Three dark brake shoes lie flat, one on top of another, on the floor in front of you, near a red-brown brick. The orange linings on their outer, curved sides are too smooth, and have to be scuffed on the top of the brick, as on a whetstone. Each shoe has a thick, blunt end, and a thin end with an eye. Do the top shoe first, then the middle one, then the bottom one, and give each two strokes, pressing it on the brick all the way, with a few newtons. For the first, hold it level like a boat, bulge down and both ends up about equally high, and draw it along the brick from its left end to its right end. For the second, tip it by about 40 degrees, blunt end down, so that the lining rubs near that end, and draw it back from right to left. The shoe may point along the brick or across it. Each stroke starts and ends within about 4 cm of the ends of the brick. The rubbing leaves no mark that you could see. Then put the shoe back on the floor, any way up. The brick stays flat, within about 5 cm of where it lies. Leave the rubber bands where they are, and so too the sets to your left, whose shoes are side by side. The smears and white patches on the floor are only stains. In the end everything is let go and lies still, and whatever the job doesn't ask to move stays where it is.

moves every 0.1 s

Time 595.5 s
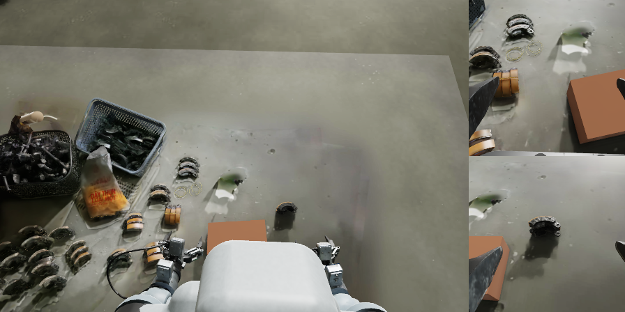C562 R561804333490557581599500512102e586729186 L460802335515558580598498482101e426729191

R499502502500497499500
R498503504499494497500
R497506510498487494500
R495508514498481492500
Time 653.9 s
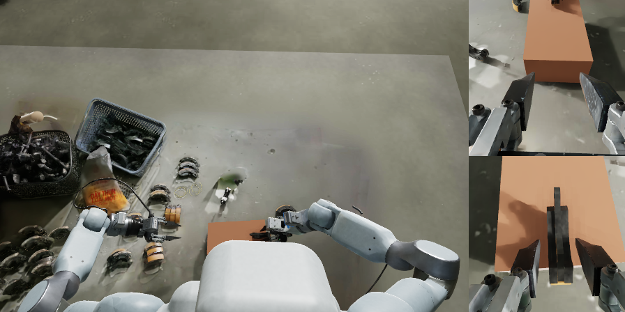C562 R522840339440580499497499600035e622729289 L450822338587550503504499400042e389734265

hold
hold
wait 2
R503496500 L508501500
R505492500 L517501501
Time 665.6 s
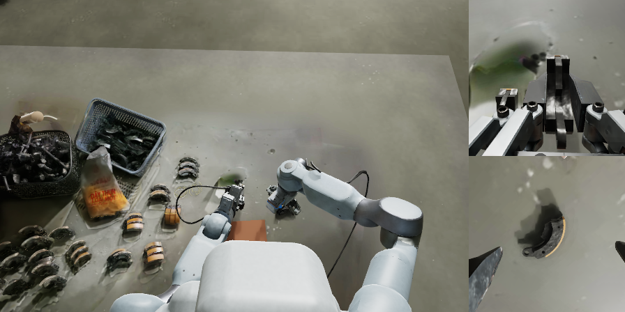C562 R545840368500600502426499567097e603722315 L506846391528566570593499464019e450765260

R500506500500500500460 L500507498
R500513499499500500460 L501514497e489499508
R500518498499500500476 L502517497e486498512
R500523499500500500487 L501517497
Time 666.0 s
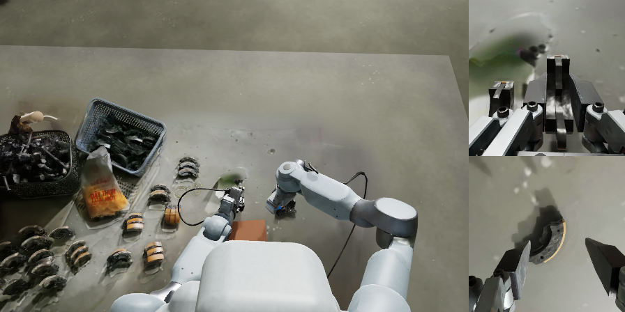C562 R545845368500600501426499567052e601724315 L507850390528566570593499464019e448765262

R501525499500500500495 L501516497
R501524498 L500511498
R502522498 L502507499e490498509
R502518499 L503502500e486498510
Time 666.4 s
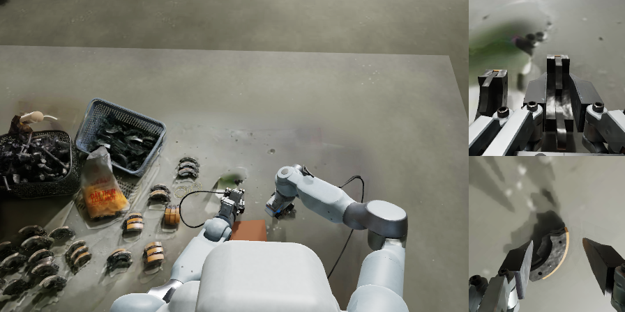C562 R545854368500600501426499567049e597728315 L507854389528566570594498465019e446765265

R501515499
R501510499
R500507499
R500504499500500500460 L500500500500500500518e492498505
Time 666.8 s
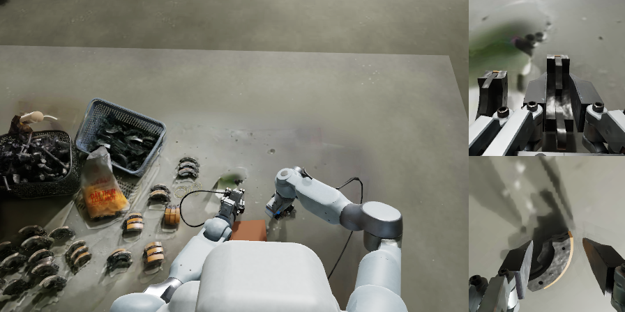C562 R545857368501600501426500568044e595729315 L507854389528566570593499464019e444764266

R499502499500500500460 L500500500500500500518e492498505
R500501499500500501462 L500500500500501500516
R500501499500500501473 L501501499500501500505
R499501499500500500473
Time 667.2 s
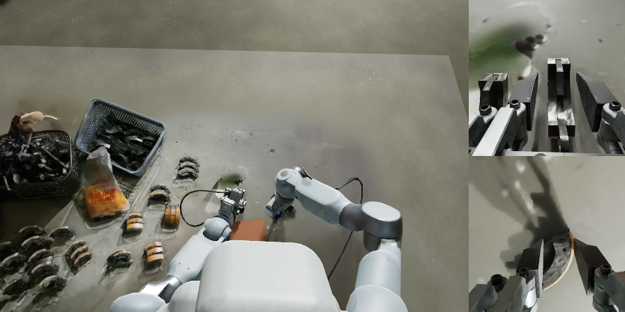C562 R545857368500600501426499567029e595729315 L507854390528566570593499464036e442764268

R499501499500500500473
L499502498
R500496499 L498497495
R500491499 L497491493
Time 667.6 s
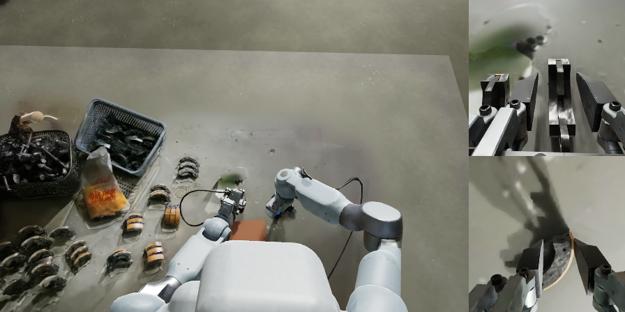C562 R546857368501600501426500567029e595729315 L507853389528566570593499463036e441764266

R499479499 L496479487
R497469502 L495468483
R492462503499503503490 L495456480500499499506e471495476
R488460502498506505490 L495449480500499498506e470493476
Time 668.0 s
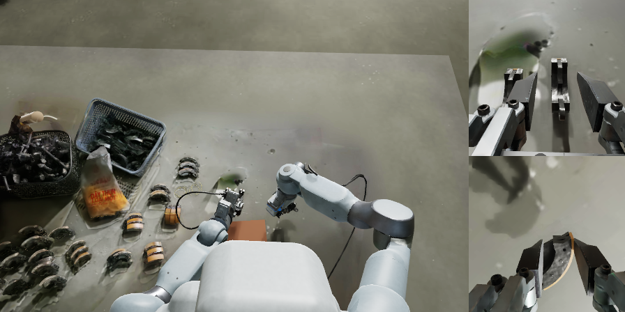C562 R545846367500600499428501570029e600725314 L503840383527567570594499465039e433762258

R480464501494513509490e511497496 L496446475500500495505
R473468499491520513490e507503494 L495447470499498491500
R467472498488527517490 L489452462497495487500
R469476496486530517490 L488454458496494484500
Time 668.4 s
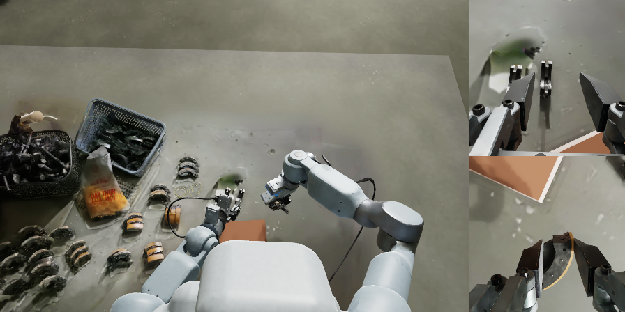C562 R533834365479597488453500588029e603726312 L500821370534565568594484469042e423758244

R468477497485531518490 L485457454495494483500e475478449
R467477497485531518490 L485456453495493482500e475473449
R468477497485531518490 L485460457496493483500
R467476496485531518490 L488463460496494485500
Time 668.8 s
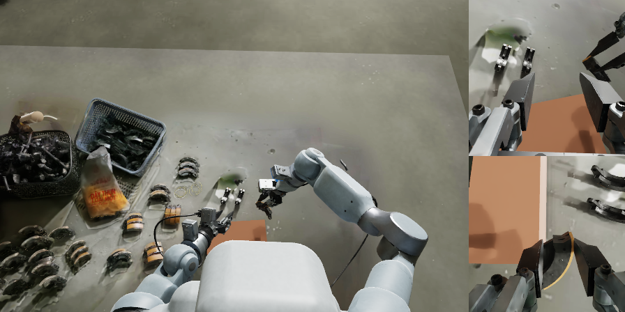C562 R519824364449584485494514599029e605732305 L494804353543561567589459480042e414749226

R467476495485531518490 L490474471497496490500
R465475495485530519490 L493482481498498493500e487482482
R465475494486530519490 L496492491499499496500e488489495
R466475494485530519490 L498498496
